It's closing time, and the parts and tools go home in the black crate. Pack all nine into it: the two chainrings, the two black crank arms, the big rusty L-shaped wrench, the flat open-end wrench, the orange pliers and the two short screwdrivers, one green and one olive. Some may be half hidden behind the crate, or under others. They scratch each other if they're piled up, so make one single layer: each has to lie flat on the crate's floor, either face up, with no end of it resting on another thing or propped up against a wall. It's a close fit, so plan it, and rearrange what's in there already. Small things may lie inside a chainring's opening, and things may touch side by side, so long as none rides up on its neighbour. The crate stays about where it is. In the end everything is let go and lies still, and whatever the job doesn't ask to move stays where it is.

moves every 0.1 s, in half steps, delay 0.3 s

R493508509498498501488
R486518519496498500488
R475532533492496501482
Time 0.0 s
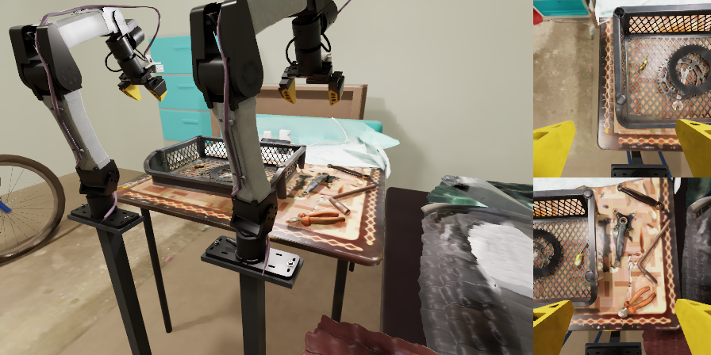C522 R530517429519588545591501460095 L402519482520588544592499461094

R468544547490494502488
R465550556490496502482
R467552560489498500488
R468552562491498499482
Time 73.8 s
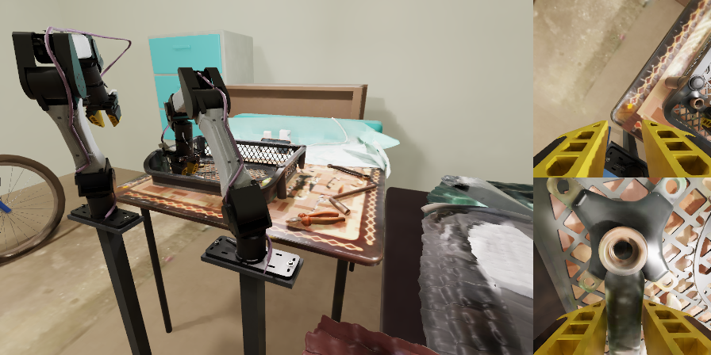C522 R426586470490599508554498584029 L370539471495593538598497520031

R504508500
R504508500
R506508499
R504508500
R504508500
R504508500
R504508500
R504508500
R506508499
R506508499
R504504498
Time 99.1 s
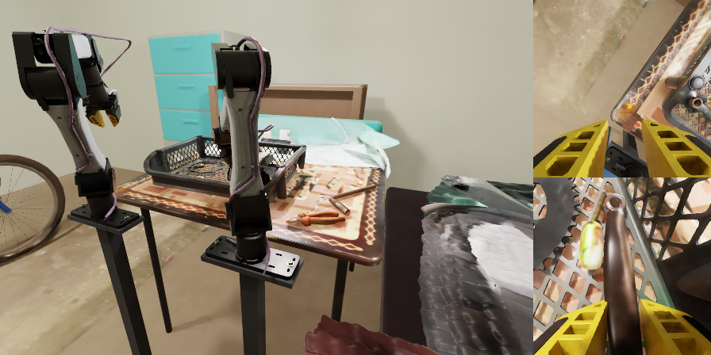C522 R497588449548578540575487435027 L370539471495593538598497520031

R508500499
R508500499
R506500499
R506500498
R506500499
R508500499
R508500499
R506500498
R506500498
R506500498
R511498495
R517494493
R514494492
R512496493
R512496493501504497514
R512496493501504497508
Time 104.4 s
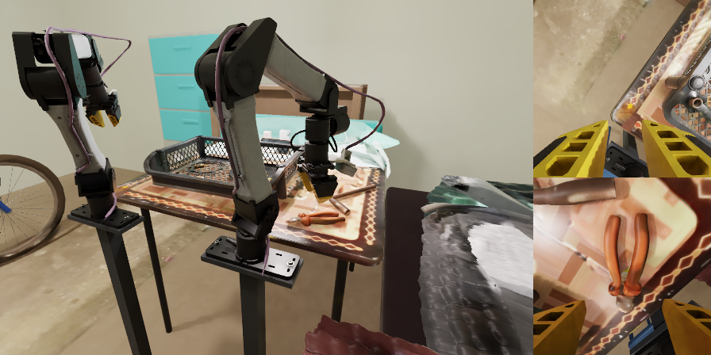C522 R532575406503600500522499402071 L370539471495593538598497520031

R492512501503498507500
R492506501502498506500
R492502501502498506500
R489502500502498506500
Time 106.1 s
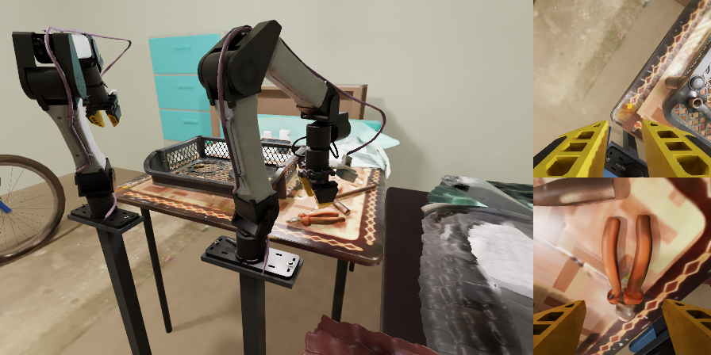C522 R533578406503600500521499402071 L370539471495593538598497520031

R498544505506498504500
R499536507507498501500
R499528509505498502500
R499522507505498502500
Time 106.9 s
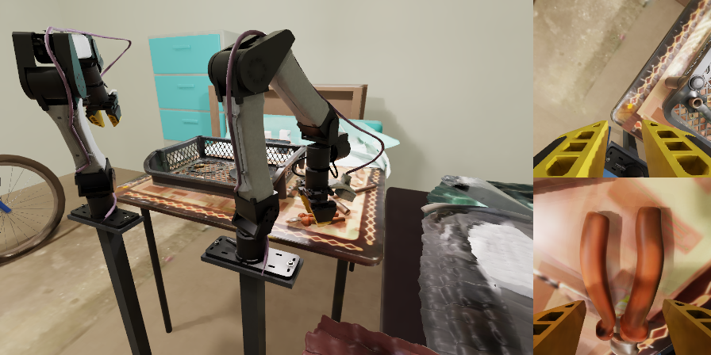C522 R533591404502600499520499402071 L370539471495593538598497520031

R489506500502498506500
R489504500502498506500
R488504498501498506460
R488502498501498508460
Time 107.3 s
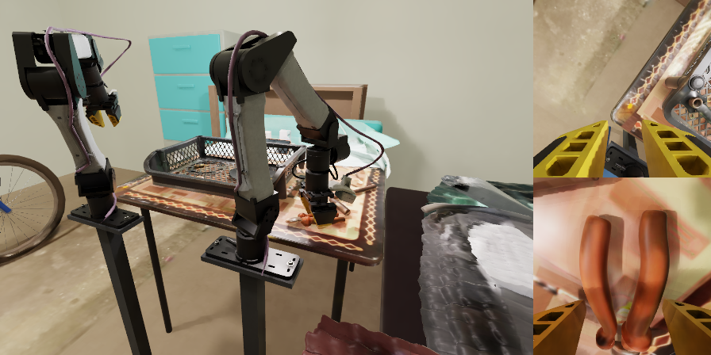C522 R534592405503600500520500402071 L370539471495593538598497520031

R488502498501498506460
R488502498501498508460
R488502498501498508460
R488492498501498508490
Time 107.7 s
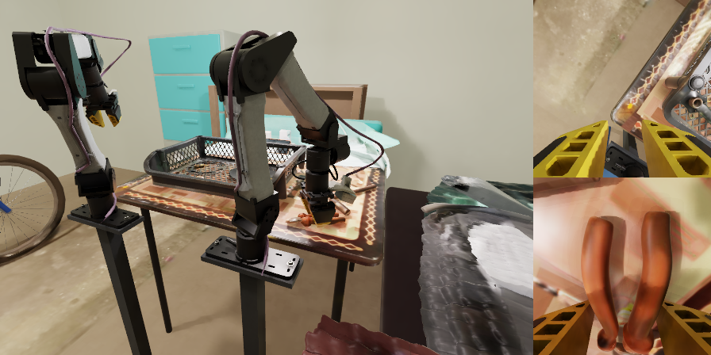C522 R534592405503600500520500402055 L370539471495593538598497520031

R488484498501498508490
R488462498501498506490
R489442500502498506490
R491414504504498505490
R491394508505498502490
R467384521504494505490
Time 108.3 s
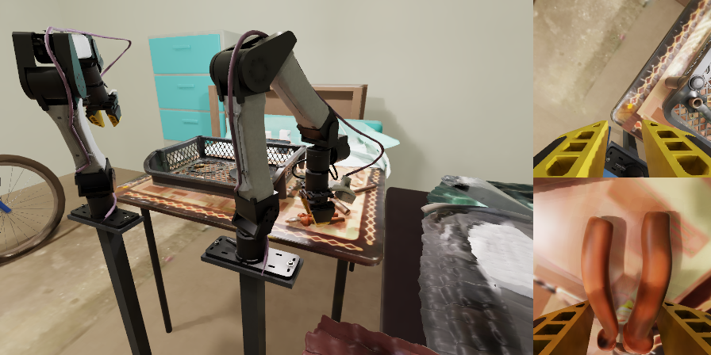C522 R533589404501600499520499402055 L370539471495593538598497520031

R443384529502492506490
R419386539499492509490
R410386543498494510490
R416400536498498510490
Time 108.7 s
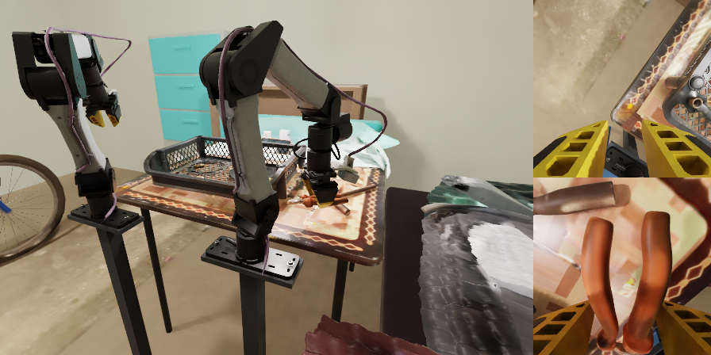C522 R531573410504600502524501403055 L370539471495593538598497520031

R423416529497502508490
R427440523495504509490
R428452525493502509490
R429464533495500509490
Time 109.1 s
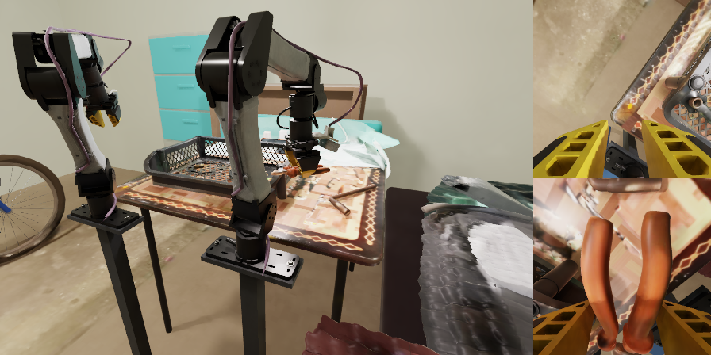C522 R521559419504600504529502404055 L370539471495593538598497520031

R430472539498500505490
R429480542498500505490
R429484544500500504490
R433486546500500504490
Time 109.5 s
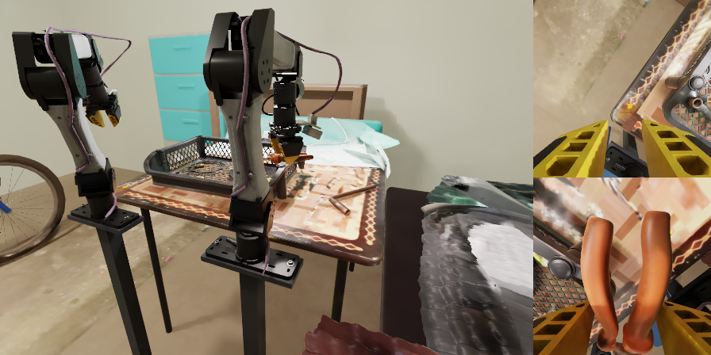C522 R511554425502600501532500405055 L370539471495593538598497520031

R433486546502500504490
R433484551502498504490
R433484551
R433488551502498504490
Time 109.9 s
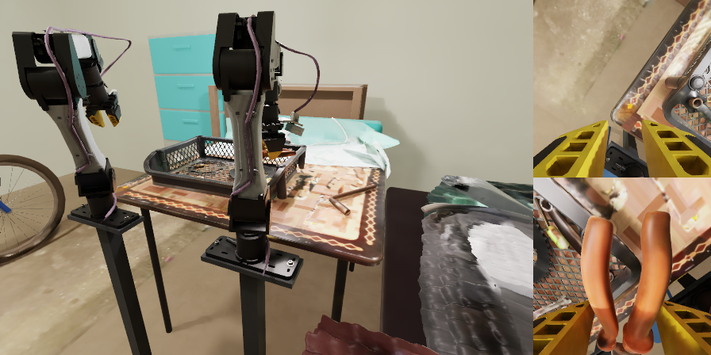C522 R499555435502600500537499407055 L370539471495593538598497520031

R434492548502498504490
R440510543502498504490
R446526541502498504490
R454544535
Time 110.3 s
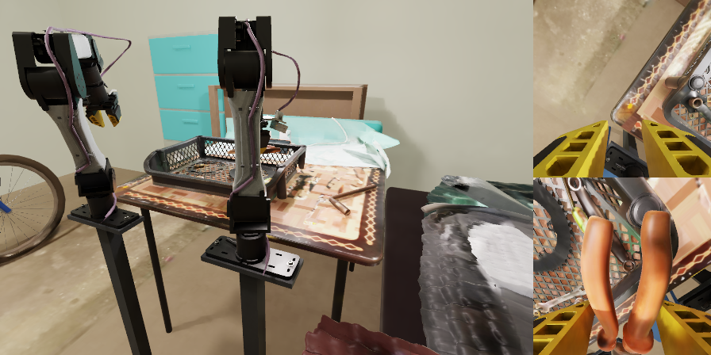C522 R489555443502600500539499408055 L370539471495593538598497520031

R458554533502498504490
R464560527
R467558521
R473546518502498504490
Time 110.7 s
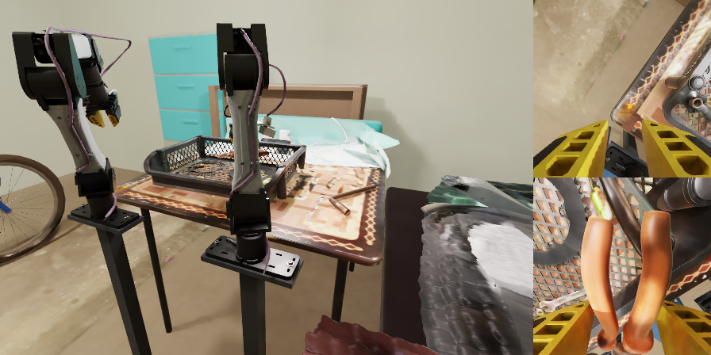C522 R482563450502600500541499409055 L370539471495593538598497520031

R480536513
R484528509
R486524504
R487522501
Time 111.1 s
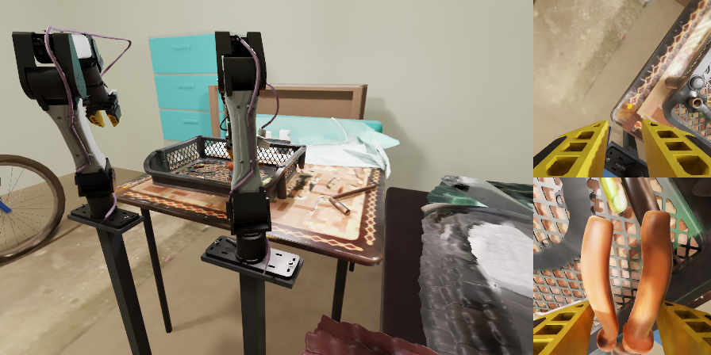C522 R479571452502600500542500409055 L370539471495593538598497520031

R488516498
R489516496
R489514496
R491516493
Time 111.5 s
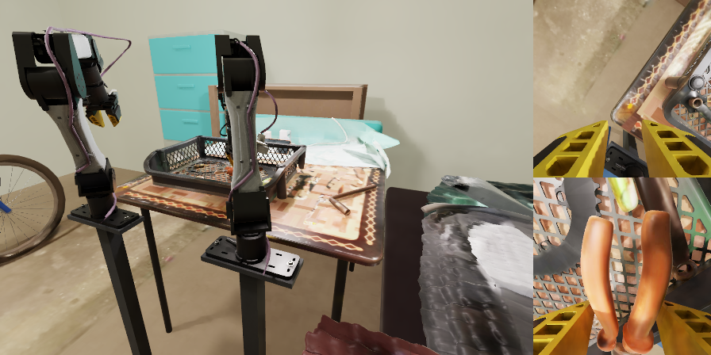C522 R478575453502600502541501409055 L370539471495593538598497520031

R491516493
R491510493
R491504493
R491500493
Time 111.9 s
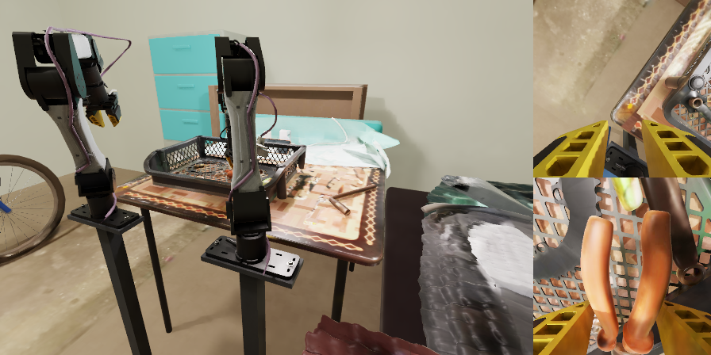C522 R478578454502600502541501409055 L370539471495593538598497520031

R492500491
R492500491
R493500488
R493498488
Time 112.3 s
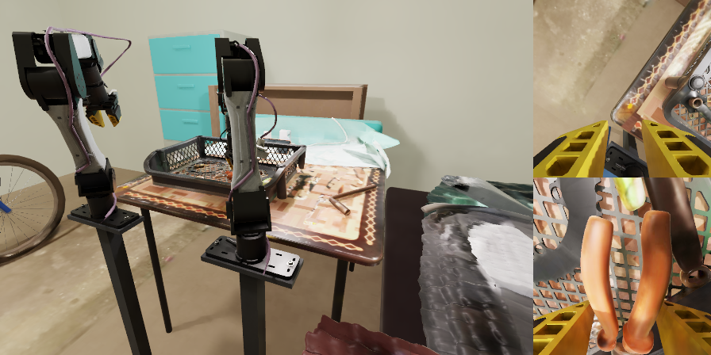C522 R478579454501600502541502409055 L370539471495593538598497520031

R493498488
R491498489
R491498489
R491498489
R493498490
R493498490
R491512484496502502490
R486526478496506502490
R487534480496504502490
R490532491
R493526499
R495526498
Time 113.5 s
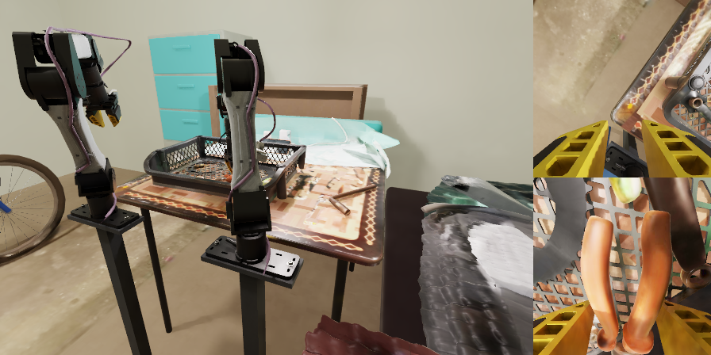C522 R477583452502600501540500408055 L370539471495593538598497520031

R495518498
R496514500
R494514501
R495512498
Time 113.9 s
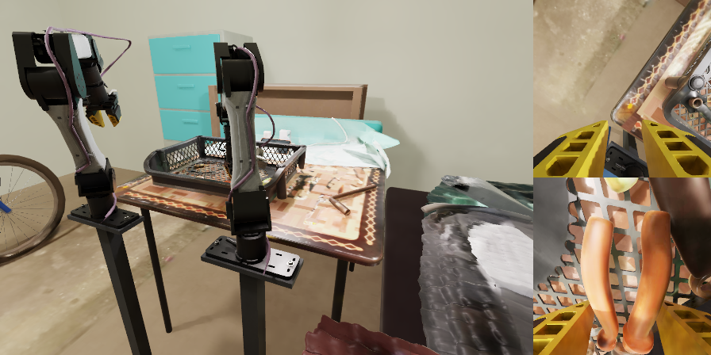C522 R477587451502600501539500408055 L370539471495593538598497520031

R496514495
R496512495
R495512493
R495510493
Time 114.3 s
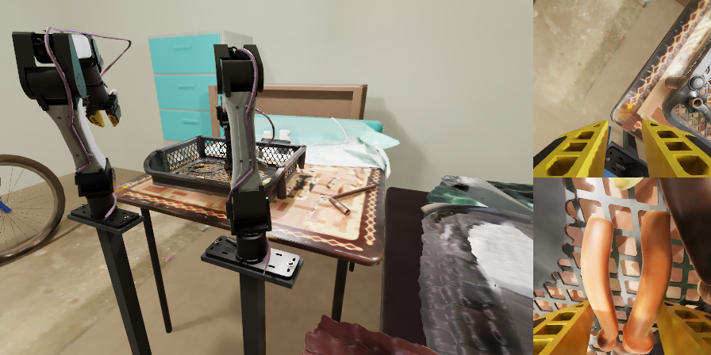C522 R477589452502600502539501408055 L370539471495593538598497520031

R496508495
R495508493
R497508493
R496508491
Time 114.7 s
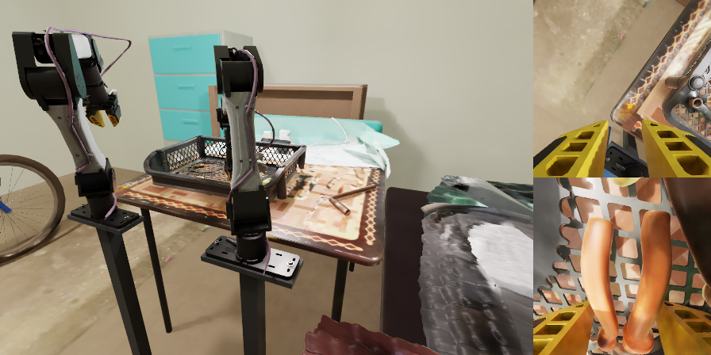C522 R477590452502600502539501408055 L370539471495593538598497520031

R496508491
R496508491
R496508491
R496508491
R496508491
R496506491
R496506491
R497506493
R497506493
R497506493
R497506493
R498500496
R498494501
R498494501497500503514
R498496501497500503509
R499496503498500501508
R501494497
R501494497
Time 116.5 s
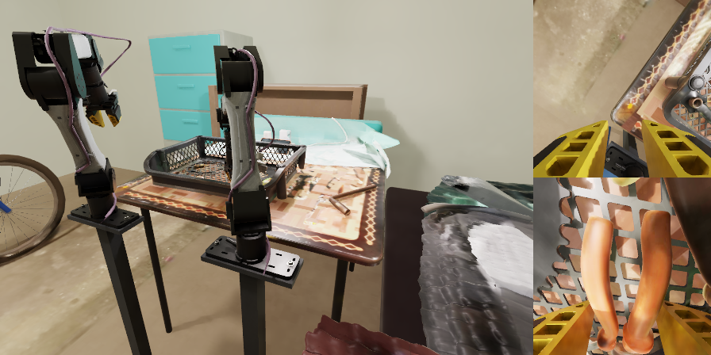C522 R476590453501600503539502408064 L370539471495593538598497520031

R501494497
R501470497
R501446497
R509406496
R517372499
R540366496
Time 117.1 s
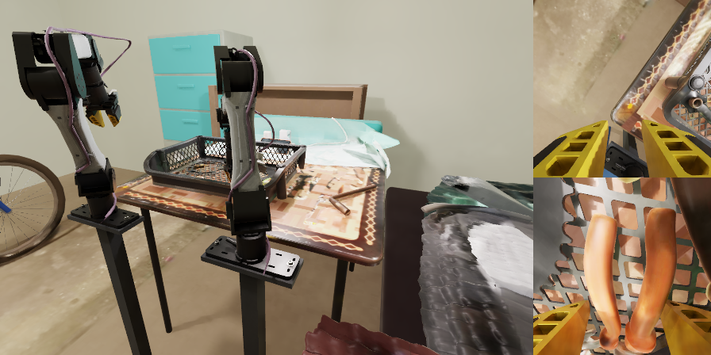C522 R476589452501600501539500408064 L370539471495593538598497520031

R562372488506498498500
R580394479
R582408478502496495500
R579412481504494494500
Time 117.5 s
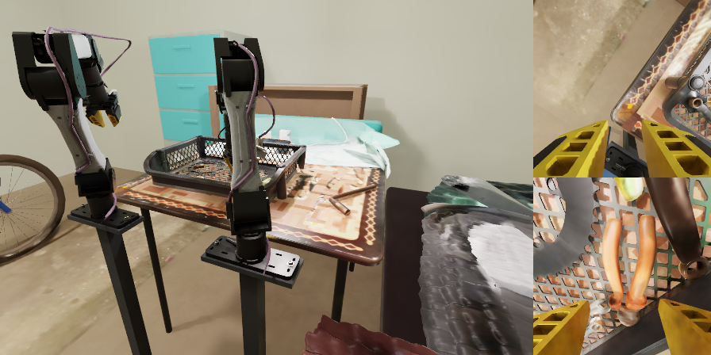C522 R479573453500600501539501408064 L370539471495593538598497520031

R578412484506492493500
R585420485508492492492
R593430484507492491492
R599446483509492490489
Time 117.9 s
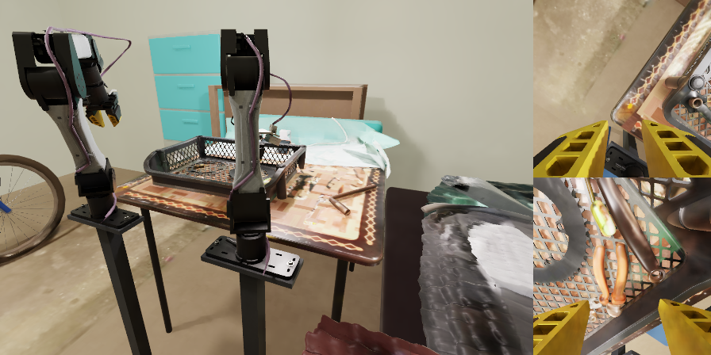C522 R490564451501600499539499408064 L370539471495593538598497520031

R602456484509492490493
R601462487510490489489
R599464488510490487492
R600464489512490486489
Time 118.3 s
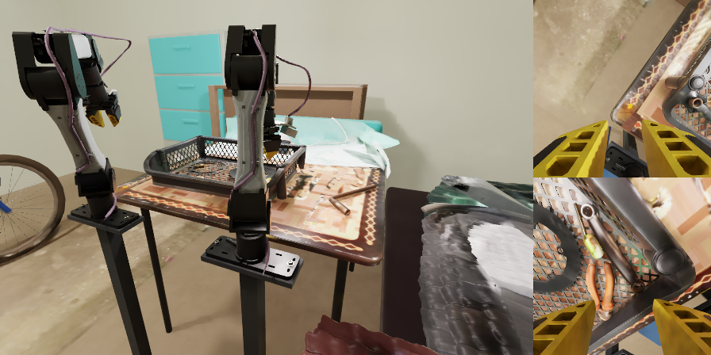C522 R504560449501600499539499408050 L370539471495593538598497520031

R602464493512490486493
R605464496513490486500
R606468498513490486500
R604482499512490486500
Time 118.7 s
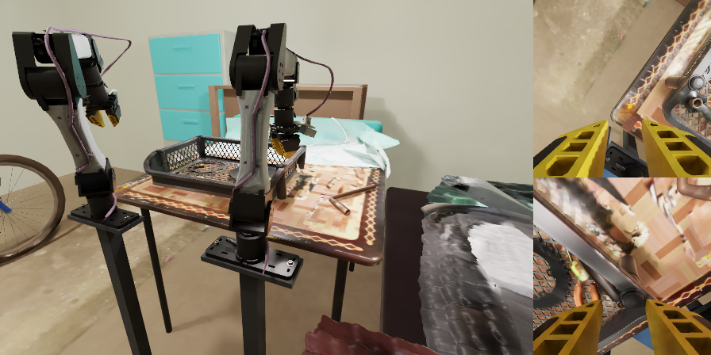C522 R518559446502600499541498409037 L370539471495593538598497520031

R602496499509490485500
R599512503509490485500
R597520504509490485500
R597526502509492485500
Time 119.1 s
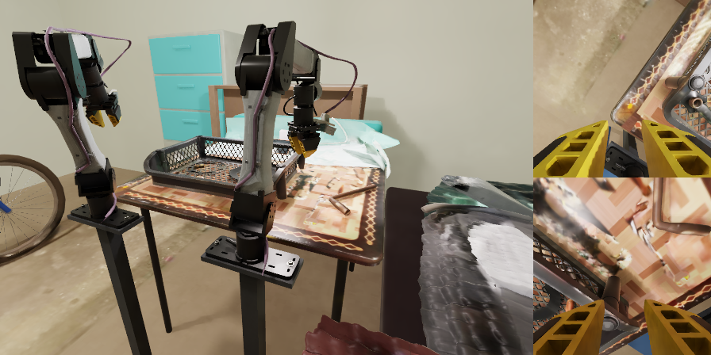C522 R532559443504600502542500409037 L370539471495593538598497520031

R595532498505492487500
R591536498505492487500
R582530499505492487500
R570522500506494489500
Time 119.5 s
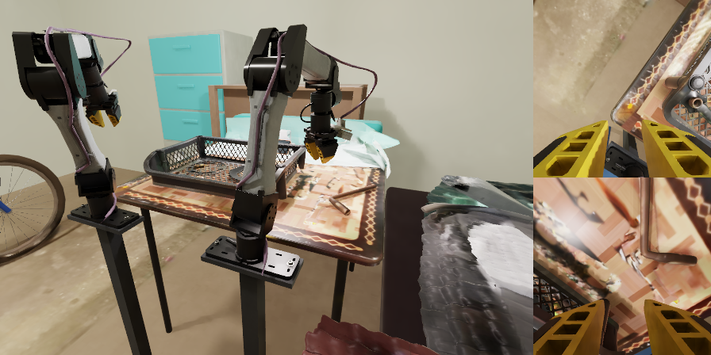C522 R544564443507600504544501410037 L370539471495593538598497520031

R558518503506496489500
R546518502506496489500
R538518501505498491500
R533516501503498492500
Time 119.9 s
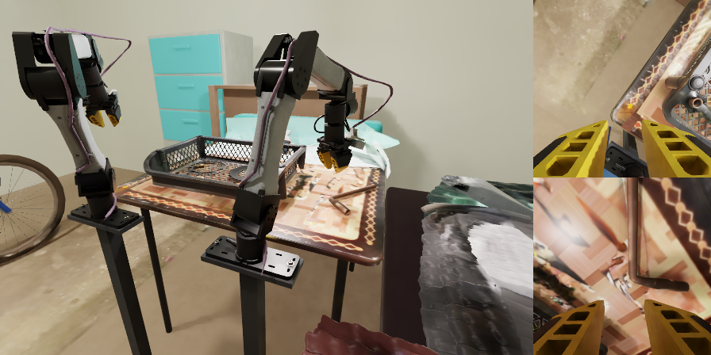C522 R553570442508600505546501411037 L370539471495593538598497520031

R531510502503500492500
R527508502503500492500
R524508500503500492500
R523508499503500492500
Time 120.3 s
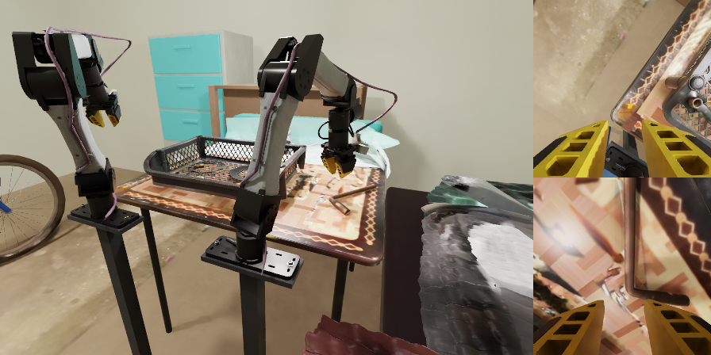C522 R556574442509599505547501412037 L370539471495593538598497520031

R523510499503502492500
R523504499503502492500
R523498499503502492500
R523494499503502492500
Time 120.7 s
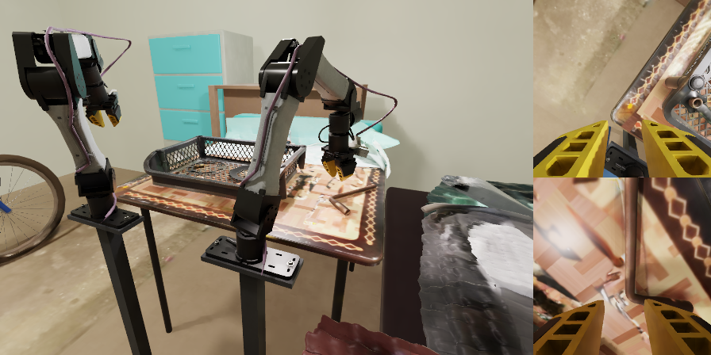C522 R556577442509599506548501412037 L370539471495593538598497520031

R523494497503502492500
R521494498502502495500
R521492498502502495500
R521492498502502495500
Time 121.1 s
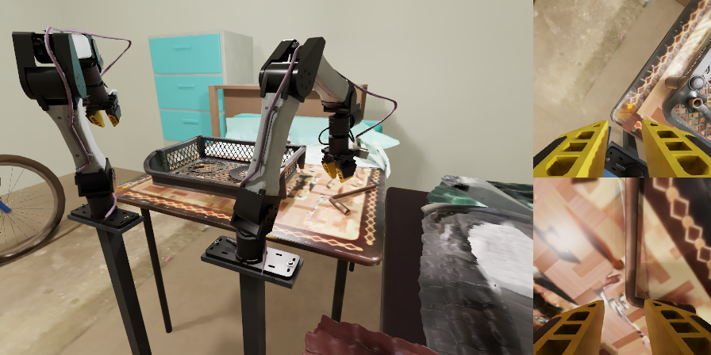C522 R556578443510599506548501412037 L370539471495593538598497520031

R521490498502502495500
R521488498501502493500
R519488498501502493500
R519490498502502495500
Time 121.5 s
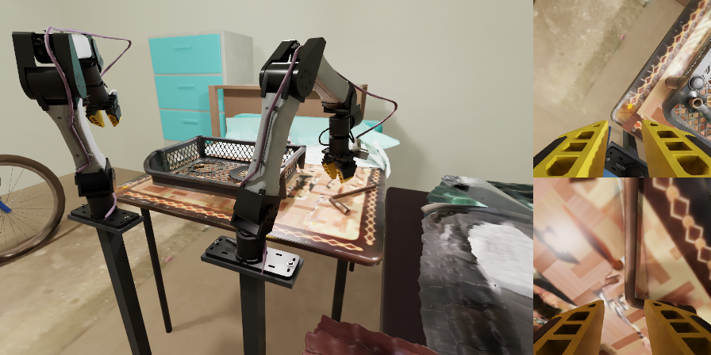C522 R557578442509599506548501412037 L370539471495593538598497520031

R519488498502502495500
R519488498501502493500
R527508497501502493500
R537528495501502493500
R535544496501502493500
R531550495502502495500
R527538502505500491500
R527528506507500491500
R527516508507500491500
R527512508507502491500
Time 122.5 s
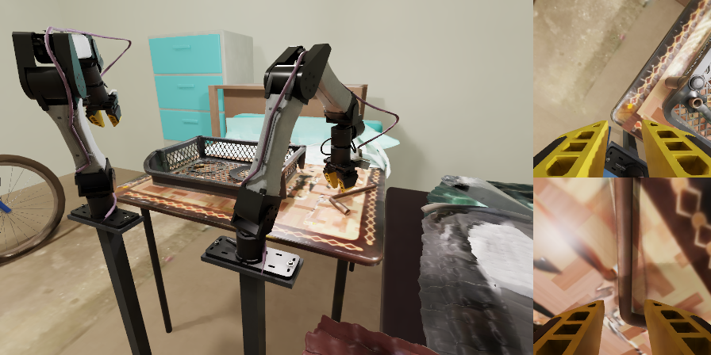C522 R558587441508600504548500412037 L370539471495593538598497520031

R524508505505502491500
R522506501504502494500
R522504501504502494500
R522502501504502494500
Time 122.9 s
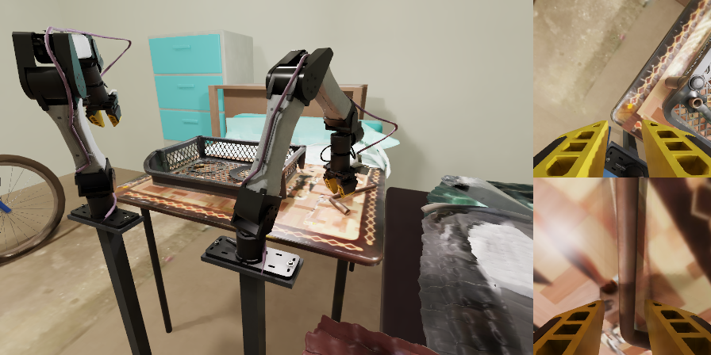C522 R558591442509599506548501412037 L370539471495593538598497520031

R520498500504502494500
R519496498502502495500
R519496498502502495463
R520496500502502495463
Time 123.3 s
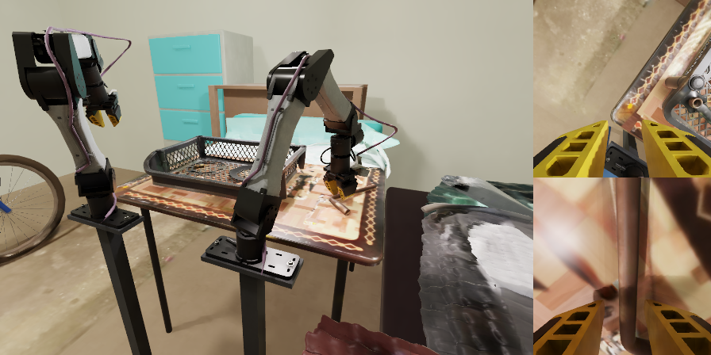C522 R559592442510599506548501412037 L370539471495593538598497520031

R518496501504502494486
R516496502505502496486
R516496502505500496486
R516486502505500496490
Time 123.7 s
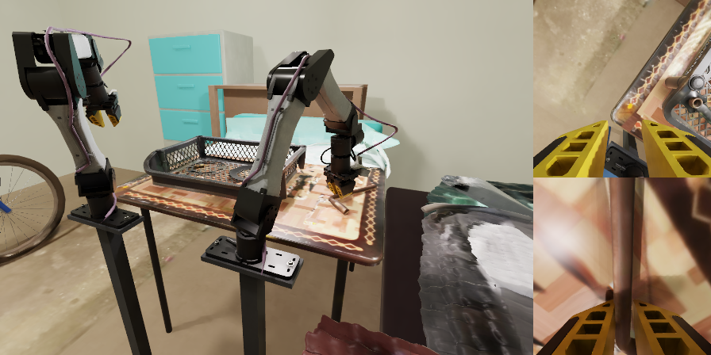C522 R559592441510599505548500412015 L370539471495593538598497520031

R516478502505500496490
R514456503505502496490
R514434503505502496490
R513402505506500493490
R510376509509500492490
R491362519510496489490
R472358525512492488490
R453370527510490489490
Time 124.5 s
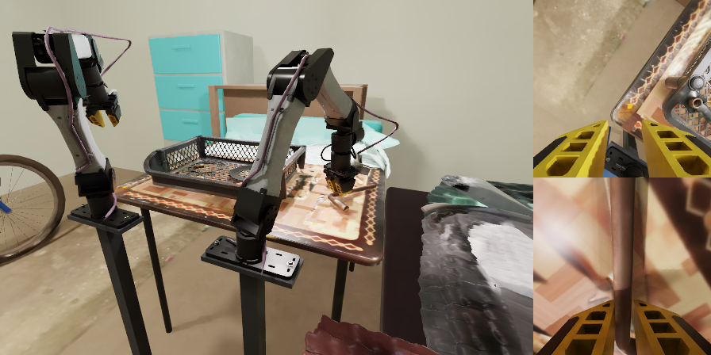C522 R558587441508600502548498412015 L370539471495593538598497520031

R444386526509490492490
R444394522509492492490
R449396522509492492490
R449392524511492491490
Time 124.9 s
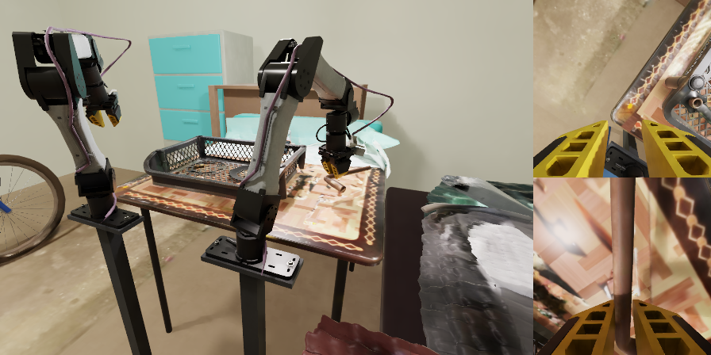C522 R551573445509599505554499416015 L370539471495593538598497520031

R449388524513492490490
R445394524513492490490
R440402522513492490490
R434418524511492491490
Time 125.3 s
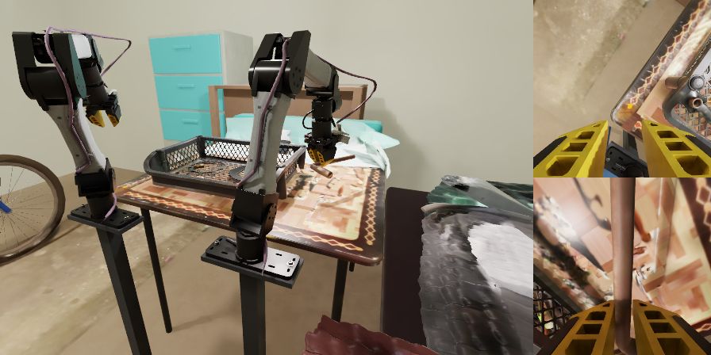C522 R540564449508600505560500420015 L370539471495593538598497520031

R432432525511492491490
R433440527513492490490
R434444529515492489490
R435444530518492490490
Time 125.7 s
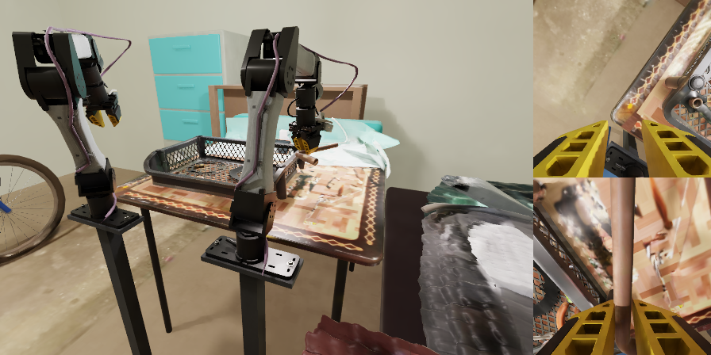C522 R528558453507600506566500425015 L370539471495593538598497520031

R435442532518492490490
R439442535519492489490
R438442538520492491490
R438450538518492492490
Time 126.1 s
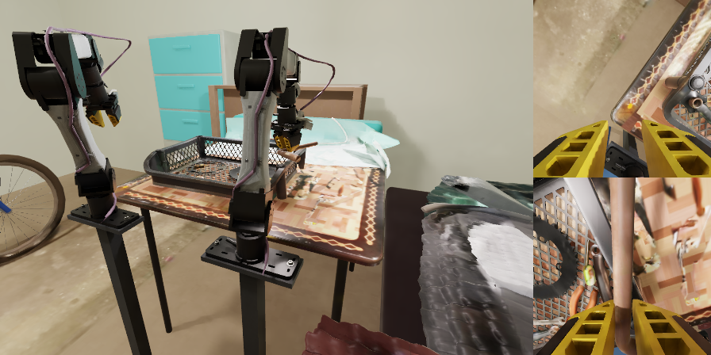C522 R514558457506600505573500431015 L370539471495593538598497520031

R438454538517492493490
R437462540514490492490
R437470540512490493490
R435476541510490493490
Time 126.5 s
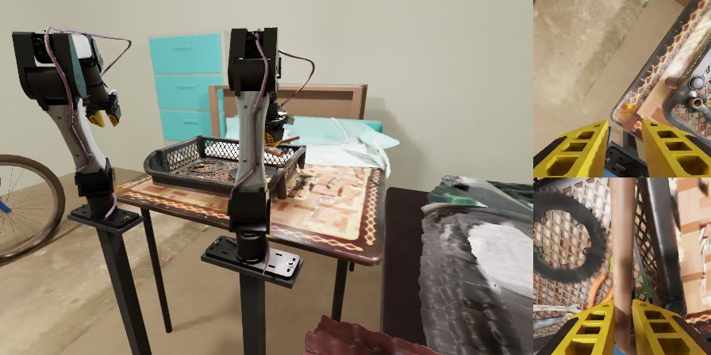C522 R501555462506599510578502438015 L370539471495593538598497520031

R435476541511492495490
R437474540513492494490
R435474541513492494490
R435474541513490494490
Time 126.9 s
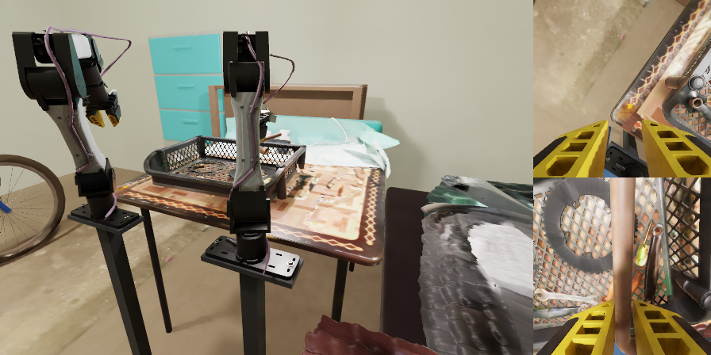C522 R485555468505599511584502446015 L370539471495593538598497520031

R434476544514490496490
R435476541514490496490
R435476541514490496490
R435480541514490496490
